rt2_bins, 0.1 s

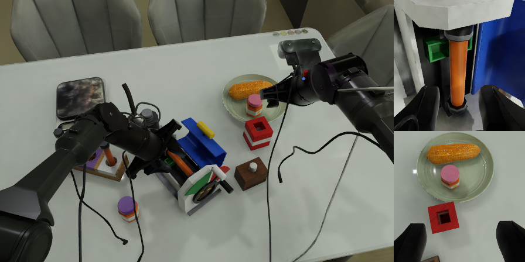R 443 -265 218, 56 -3 -83, -4 -100 1, 60. L 393 1 100, 1 -58 -81, 40 -74 53, 32. Camera 13 7 743, 57 -9 -82, -16 -99 0

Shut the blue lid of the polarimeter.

0 124 127 133 128 127 131 97 129 126 137 132 108 109 126
